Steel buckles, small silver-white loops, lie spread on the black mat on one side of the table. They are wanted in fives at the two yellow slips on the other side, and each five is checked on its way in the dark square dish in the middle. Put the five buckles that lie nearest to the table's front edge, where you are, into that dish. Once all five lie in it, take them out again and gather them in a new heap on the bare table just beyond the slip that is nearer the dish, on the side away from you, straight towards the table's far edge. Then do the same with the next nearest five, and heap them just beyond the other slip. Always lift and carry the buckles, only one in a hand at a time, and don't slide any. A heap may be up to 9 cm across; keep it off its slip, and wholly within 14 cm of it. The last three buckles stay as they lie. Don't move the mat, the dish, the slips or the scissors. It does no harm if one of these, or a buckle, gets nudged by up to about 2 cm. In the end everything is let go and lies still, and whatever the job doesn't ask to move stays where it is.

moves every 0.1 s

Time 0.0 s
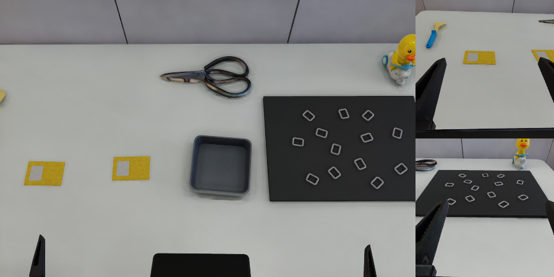C565 R582684283502498600600500498097 L417688290502503600600496498096

R500499502496500497460
R499497504492500494460
R498495512481498488460
R499494518473497483472
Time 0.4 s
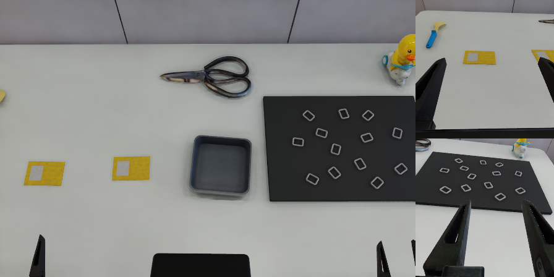C565 R582684285502516599599488500047 L417688290502503600600496498096

R499495526468494482484
R501498531467493483494
R501505538465488486500
R511510543465491489500
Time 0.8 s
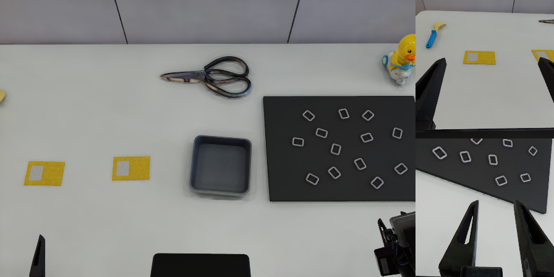C565 R583685297499559581593470523036 L417688290502503600600496498096

R512521546464487493500
R512528548465484496500
R516540546466484500500
R517546544468483504500
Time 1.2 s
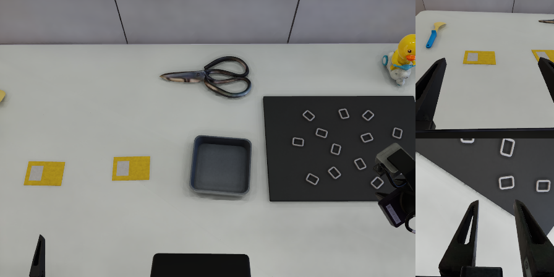C565 R587697314486589544582485556036 L417688290502503600600496498096

R514539531477488505500
R510529521485493505500
R504512509494496502500
R502503506
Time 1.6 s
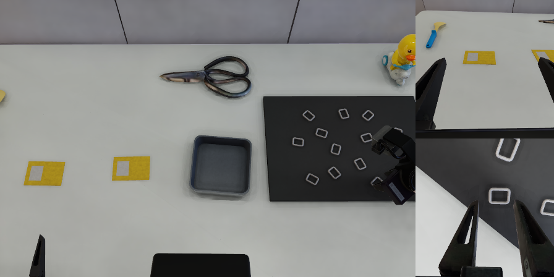C565 R591707321478594525577501564036 L417688290502503600600496498096

R500499502
R500498502
R500498501
R500498501
hold
R500498501
R500498501
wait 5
R501513502
R502525503
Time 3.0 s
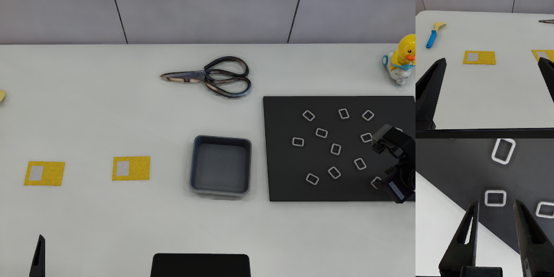C565 R591708322478594527576499565036 L417688290502503600600496498096

R501524501
R500517498
R501507499499500501465
R501503500499501501465
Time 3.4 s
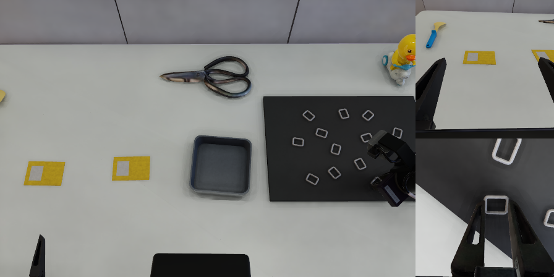C565 R591713322478594526576500565024 L417688290502503600600496498096

R501502500499501500478
R500503500499500500478
R499502500500500500478
R500484500
R500466500
R501472503
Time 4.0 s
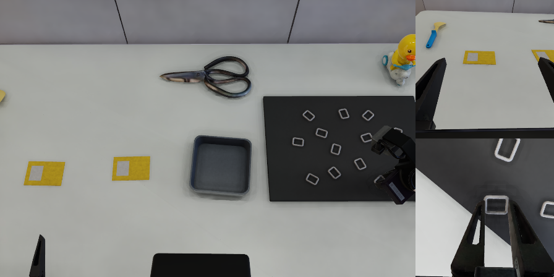C565 R591707321477594525576501565024 L417688290502503600600496498096

R501488503
hold
hold
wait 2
R491499500499498501490
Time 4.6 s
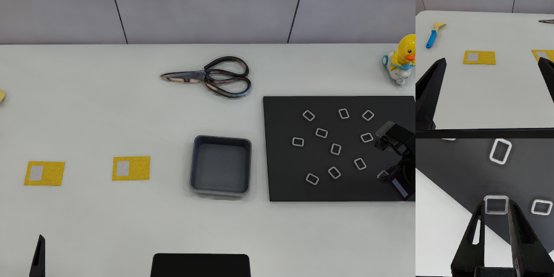C565 R591705322478594526576500565024 L417688290502503600600496498096

R481496501499496501490
R459495502499489500490
R442493503501484500490
R430494502501480500490
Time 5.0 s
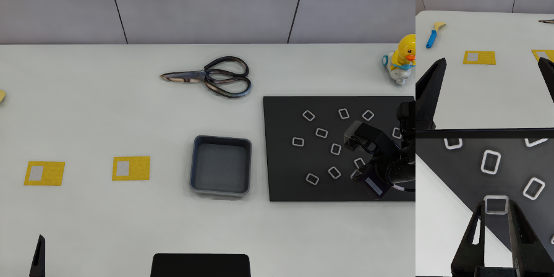C565 R575704322473594520565502576024 L417688290502503600600496498096

R427495502501480500490
R425497503501479500490
R425499504501479500490
R425501503500480500490
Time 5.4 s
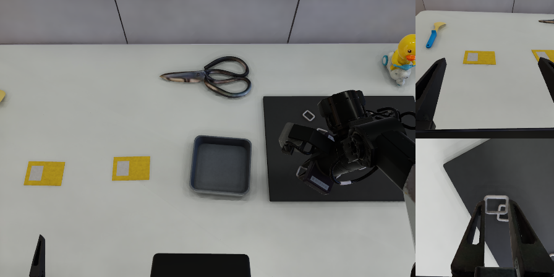C565 R546702324469594514543501590024 L417688290502503600600496498096

R425503503500480500490
R425506503500480500490
R425508503500480500490
R439518502501484500490
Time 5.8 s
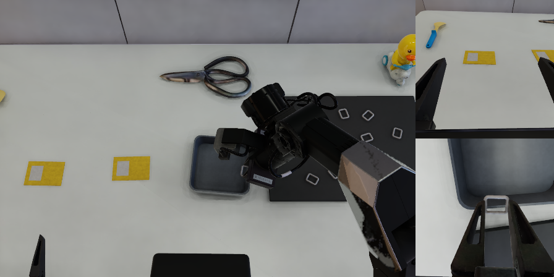C565 R518705326466594505518501598024 L417688290502503600600496498096

R452528502501488500490
R475528501500494499490
R490524502
R499512501500500500514
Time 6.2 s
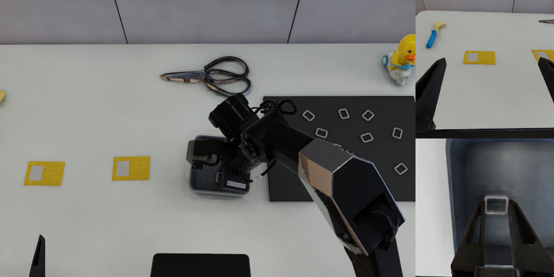C565 R509714326467594502510501599024 L417688290502503600600496498096

R500505500500500501509
R499501501501500501507
hold
hold
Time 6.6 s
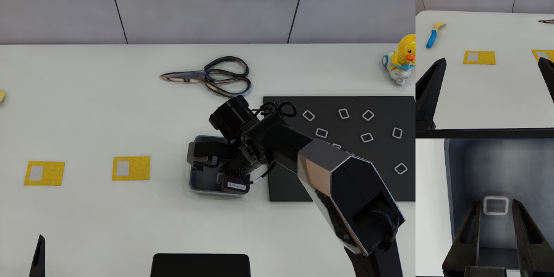C565 R509715326467594502510501599032 L417688290502503600600496498096

hold
R500491501
R500483501
R514471502500504500500
R528464502501508501500
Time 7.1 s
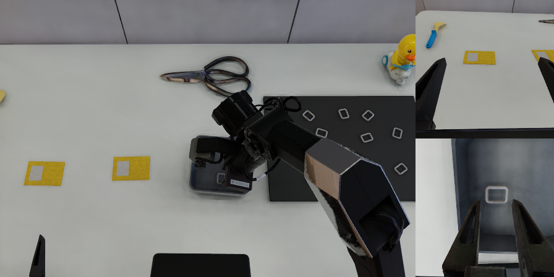C565 R513709325467594502513502599032 L417688290502503600600496498096

R549472502501513501500
R562484500501517501500
R569496498500519500500
R569501498500519500500
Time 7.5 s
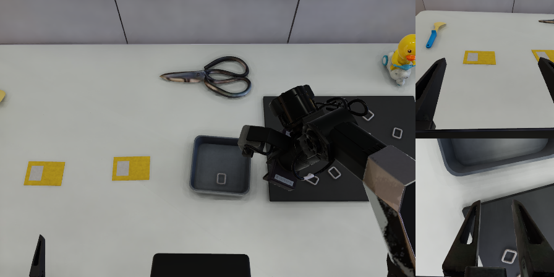C565 R536704325468594511534501594032 L417688290502503600600496498096

R565504498500518500500
R562508499500517500500
R543510499500512500500
R526510499500508500500
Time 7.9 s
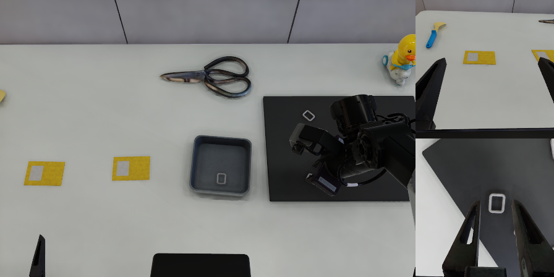C565 R556707324471594517552501585032 L417688290502503600600496498096

R510506499
R504502500
hold
hold
